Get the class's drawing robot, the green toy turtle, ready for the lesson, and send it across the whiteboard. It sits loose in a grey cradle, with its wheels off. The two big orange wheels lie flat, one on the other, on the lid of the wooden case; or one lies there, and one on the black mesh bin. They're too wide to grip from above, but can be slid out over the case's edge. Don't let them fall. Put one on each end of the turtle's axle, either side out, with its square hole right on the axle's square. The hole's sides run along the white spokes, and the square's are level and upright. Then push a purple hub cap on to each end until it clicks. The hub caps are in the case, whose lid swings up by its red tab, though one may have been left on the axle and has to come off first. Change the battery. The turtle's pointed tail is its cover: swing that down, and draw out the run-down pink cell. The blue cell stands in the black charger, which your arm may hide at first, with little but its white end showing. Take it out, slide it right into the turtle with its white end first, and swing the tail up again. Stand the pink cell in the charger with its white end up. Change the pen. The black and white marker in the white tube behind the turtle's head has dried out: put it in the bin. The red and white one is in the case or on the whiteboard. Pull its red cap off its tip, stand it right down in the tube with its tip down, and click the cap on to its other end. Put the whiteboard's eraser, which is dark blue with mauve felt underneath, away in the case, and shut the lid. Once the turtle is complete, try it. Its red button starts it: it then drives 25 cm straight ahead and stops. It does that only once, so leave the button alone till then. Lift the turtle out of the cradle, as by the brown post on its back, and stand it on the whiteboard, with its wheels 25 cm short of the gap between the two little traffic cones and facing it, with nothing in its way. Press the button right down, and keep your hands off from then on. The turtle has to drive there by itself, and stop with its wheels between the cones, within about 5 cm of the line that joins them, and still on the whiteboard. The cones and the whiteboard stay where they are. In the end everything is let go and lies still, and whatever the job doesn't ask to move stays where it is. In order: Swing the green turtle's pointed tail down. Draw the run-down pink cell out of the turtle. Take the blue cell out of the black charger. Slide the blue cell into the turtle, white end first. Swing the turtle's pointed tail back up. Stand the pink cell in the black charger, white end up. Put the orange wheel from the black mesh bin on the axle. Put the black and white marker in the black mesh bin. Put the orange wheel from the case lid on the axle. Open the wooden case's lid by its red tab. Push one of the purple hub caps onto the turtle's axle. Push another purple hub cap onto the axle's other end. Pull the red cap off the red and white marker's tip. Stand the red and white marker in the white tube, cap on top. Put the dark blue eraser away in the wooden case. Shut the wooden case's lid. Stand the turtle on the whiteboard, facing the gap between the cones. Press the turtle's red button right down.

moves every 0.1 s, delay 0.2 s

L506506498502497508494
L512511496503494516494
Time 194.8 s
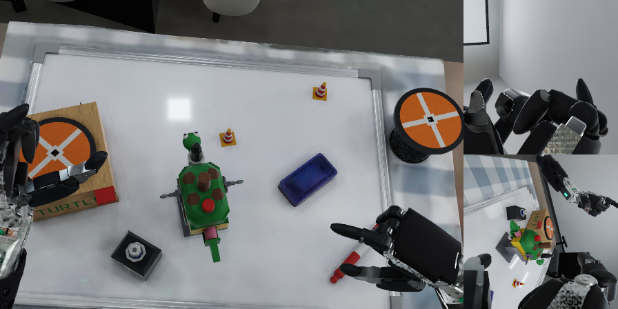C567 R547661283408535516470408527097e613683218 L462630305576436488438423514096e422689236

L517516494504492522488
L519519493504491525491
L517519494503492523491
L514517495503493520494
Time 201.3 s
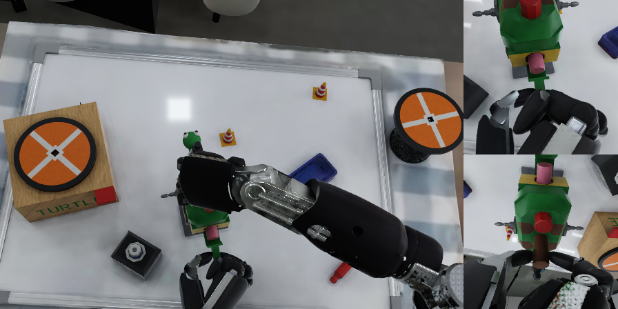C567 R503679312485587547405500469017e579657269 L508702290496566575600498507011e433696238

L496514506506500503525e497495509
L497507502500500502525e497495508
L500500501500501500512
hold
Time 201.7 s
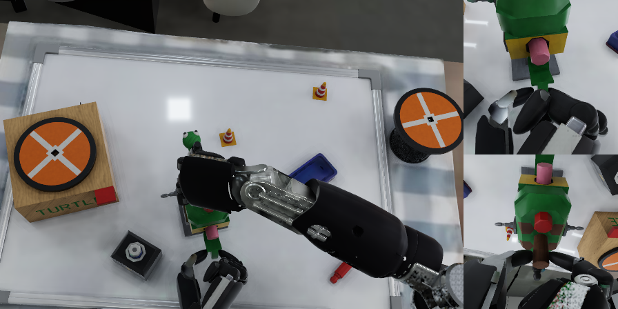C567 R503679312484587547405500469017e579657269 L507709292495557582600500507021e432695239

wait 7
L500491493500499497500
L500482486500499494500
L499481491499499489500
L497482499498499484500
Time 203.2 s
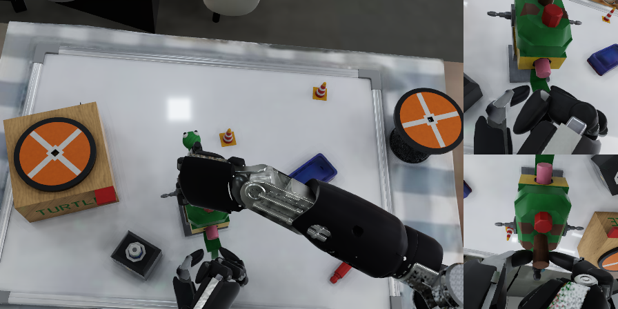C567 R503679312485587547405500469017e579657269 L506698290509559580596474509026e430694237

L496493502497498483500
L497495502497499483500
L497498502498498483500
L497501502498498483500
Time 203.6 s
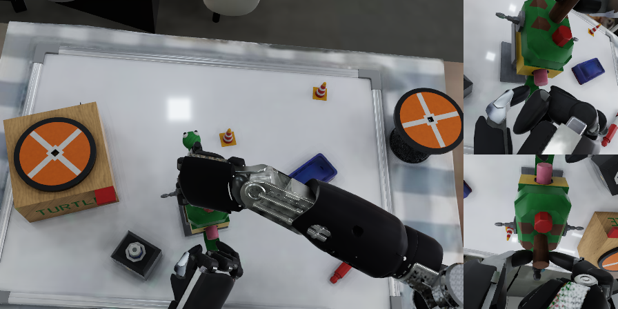C567 R503679312485587547405500469017e579657269 L505694291523558578586450512026e429695234

L497504502498498485500
L497505502498498488500
L498504500499499494500
L499502500e503503492
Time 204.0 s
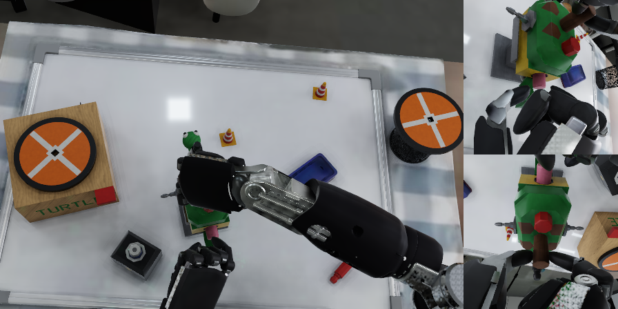C567 R503679312485587547405500469017e579657269 L504694292535553577571432515026e429696230

Le503503493
hold
hold
hold
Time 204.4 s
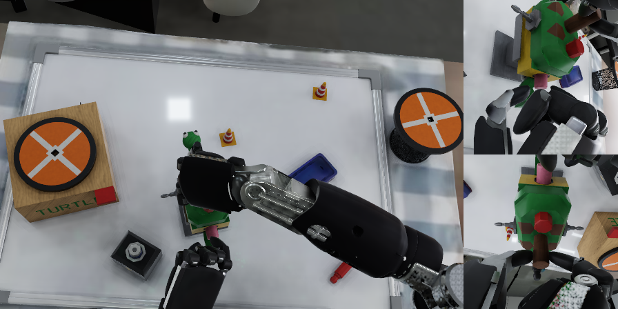C567 R503679312485587547405500469017e579657269 L504695292536553577569429516026e430697228

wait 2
L502505505
L505509511
L505508512
L505506511e513507497
L503504507e510506494
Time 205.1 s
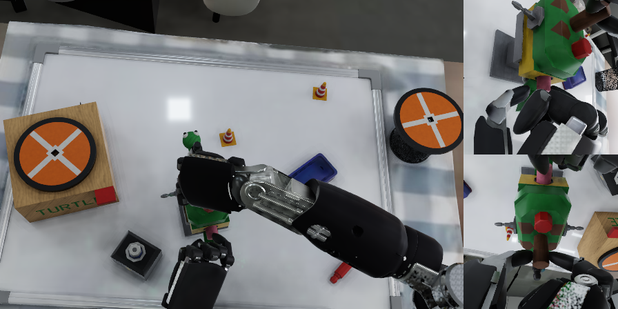C567 R503679312485587547405500469017e579657269 L505698294536553577569430516026e432698229

L501502501
L500500500499500499471
L500500500499500499471
L500501500499500500486
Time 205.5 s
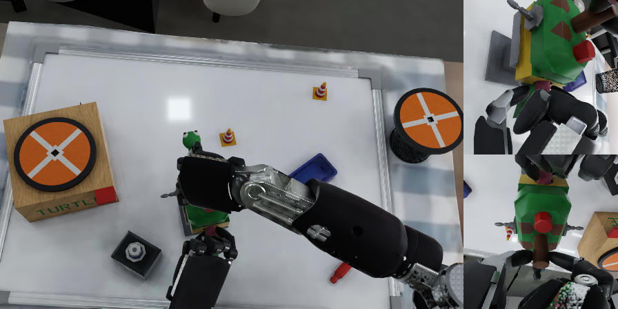C567 R503679312484587547405500469017e579657269 L506699297536553577569429516022e435699228

L500501500499500500486
L500501500499500500486
L503501490
L506501480
L507502475
L507501475e507505476
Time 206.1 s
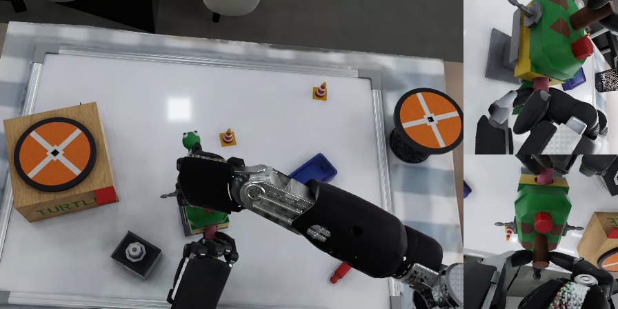C567 R503679312484587547405500468017e579657269 L507699294536553577569429516018e435699227

L507501477e508504475
L507501479
L504501488
L501500496
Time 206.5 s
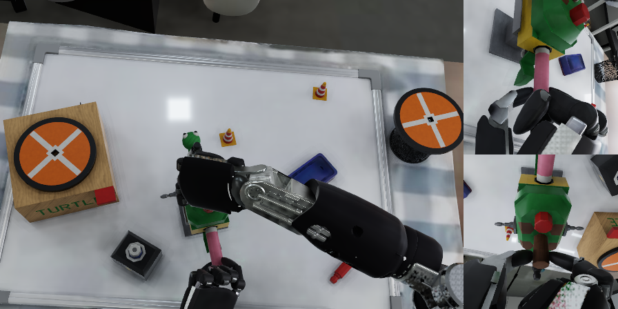C567 R503679312484587547405500468017e579657269 L509699285536553577569430516018e437701219

hold
hold
L503497497501505505490
L506495494501509511490
L507496497501511514490
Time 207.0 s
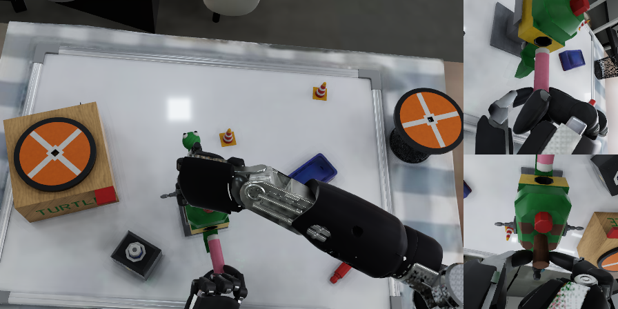C567 R503679312484587547405500468017e579657269 L510699282537554576570430516018e436701218

L508499500501512514490
L510501501502513515490
L511502501502513515490e491492530
L512504502502512515490e493491532
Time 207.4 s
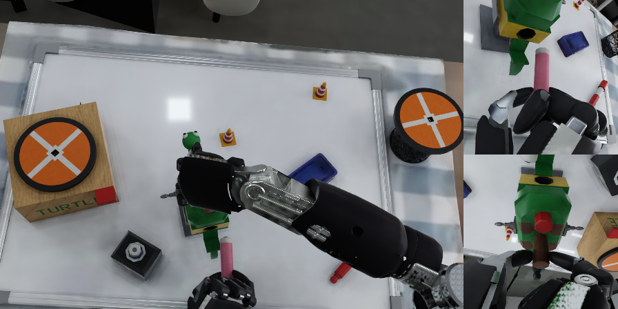C567 R503679312484587547405500468017e579657269 L513699281537560571584446502018e433699224

L513505503502512515490
L515506502501512515490
L516507502501513515490
L517509503502513514490
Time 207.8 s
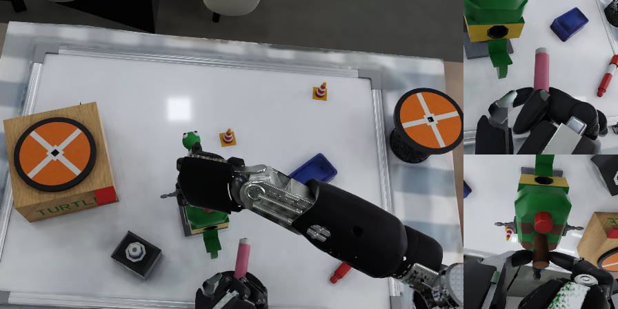C567 R503679312484587547405500468017e579657269 L519701281535567566593466484018e432696234

L518510503502512514490
L520512502501512515490e512493528
L523512502501513514490e515493528
L516518503502509510490
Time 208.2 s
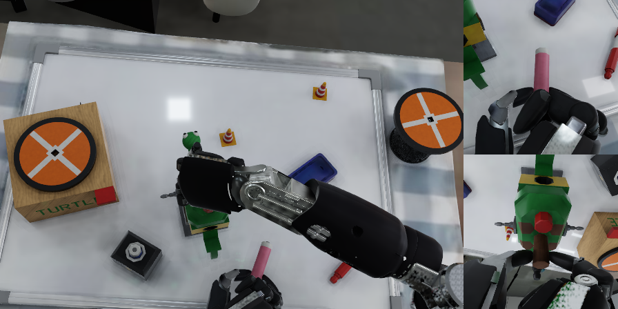C567 R503679312484587547405500468017e579657269 L526706282531573561593488467018e435695243

L510525501501504505490
L504521500
L502513500
L500507500
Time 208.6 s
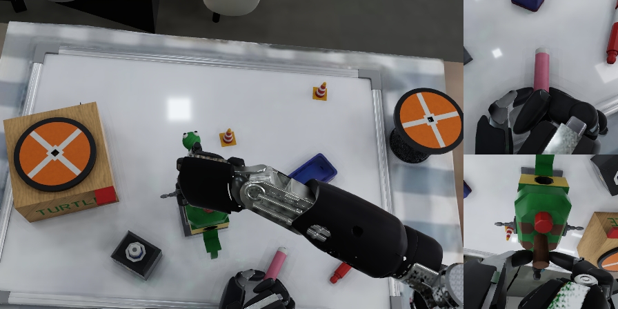C567 R503679312484587547405500469017e579657269 L531713282528576559590500457018e439694249

L500503499
L500500499500501500519
L500500499500501500519
L500500500500500500513
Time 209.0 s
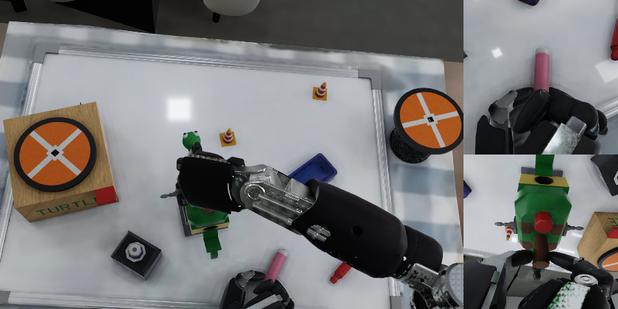C567 R503679312484587547405500469017e579657269 L531717282528576559590500457018e440694249

L500500500500500500505
hold
hold
hold
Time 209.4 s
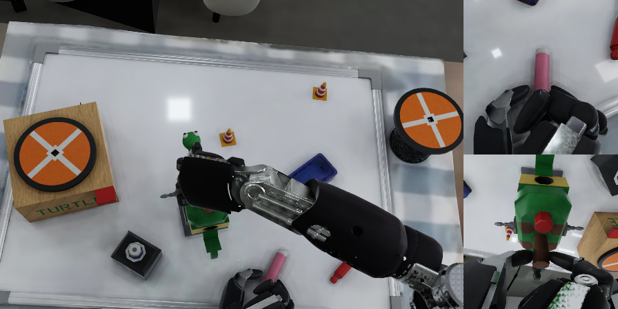C567 R503679312484587547405500469017e579657269 L531717282528576559590500456027e439694249

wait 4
L498487498
L495474495
L478469497502498496500
L461471500502496494500
L457479501502496495500
L462484500502497495500
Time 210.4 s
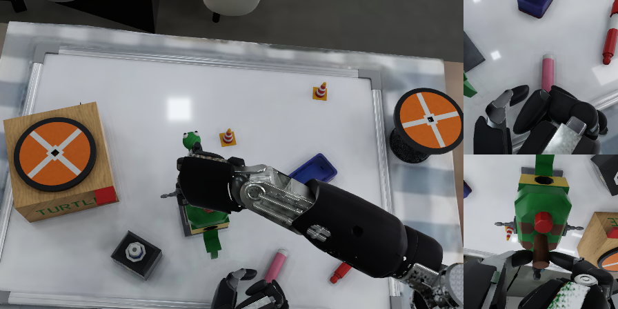C567 R503679312484587547405500469017e579657269 L525706281530574560591497458027e434691248

L464486500502497496500
L465487501503497496500
L466489501504497496500
L467490501504498497500
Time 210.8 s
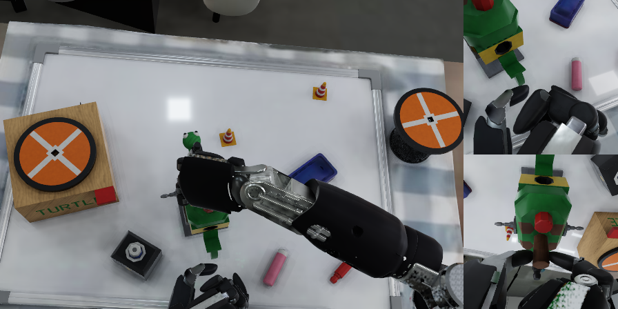C567 R503679312484587547405500469017e579657269 L512699282533570563592492461027e420685243

L468491501505498498500
L468492501506498498500
L468494501507499498500
L467496502508500498500
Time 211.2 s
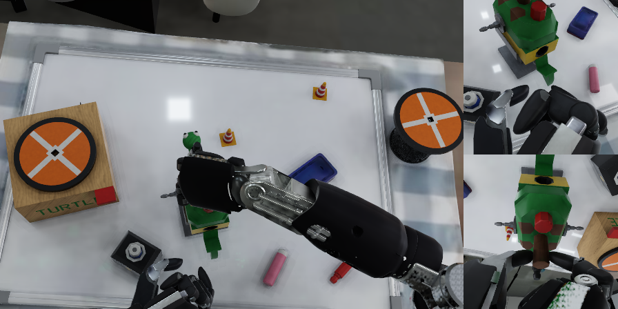C567 R503679312484587547405500469017e579657269 L497694283536562569592488464027e408674236

L468500502509501499500
L468503503511501500500
L471509504513503501500
L473514504513505503500
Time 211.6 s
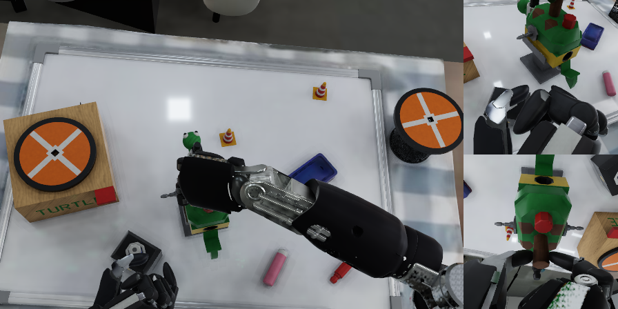C567 R503679312484587547405500469017e579657269 L486692284539553576591488461027e401664231

L481516504511506503500
L488517504510506503500
L495510503506503501500
L499503501e502507495
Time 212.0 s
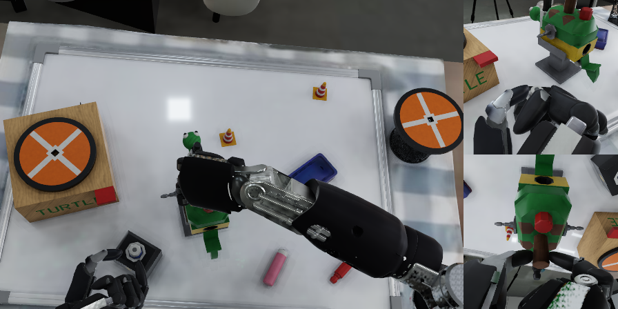C567 R503679312484587547405500469017e579657269 L475697286545537581588498452027e400660229

Le501504495
hold
hold
hold
